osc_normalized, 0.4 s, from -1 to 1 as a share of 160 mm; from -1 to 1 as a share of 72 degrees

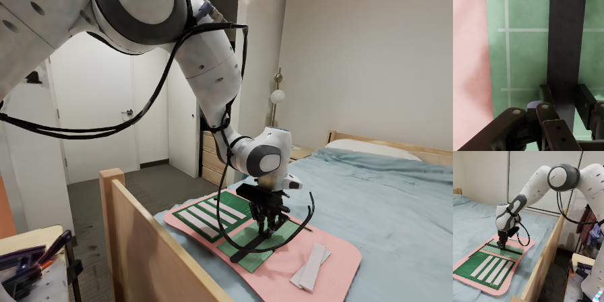R 644 -90 40, 1 -1 -100, -11 99 -1, 26. Camera 156 -421 458, 64 72 -26, 76 -65 7

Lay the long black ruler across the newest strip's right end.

[0.022, 0.229, 0.231, 0.001, 0.000, 0.002, 1.00]
